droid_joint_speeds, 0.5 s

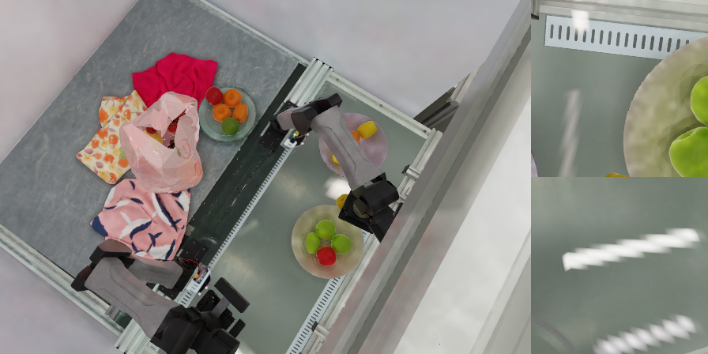R joints 2 63 72 -84 4 -82, 193 -353 202, 25 -5 -97, 96 -10 26, 74. L joints -27 113 114 -85 -10 -33, 323 149 167, 19 10 -98, 12 -99 -8, 51. Camera 170 -58 1053, -10 16 -98, 84 55 0

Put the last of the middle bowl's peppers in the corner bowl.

[0.00, 0.00, 0.00, 0.00, 0.00, 0.00, 0.00, 0.36, -0.37, -0.36, 0.06, 0.10, 0.14, 0.41]
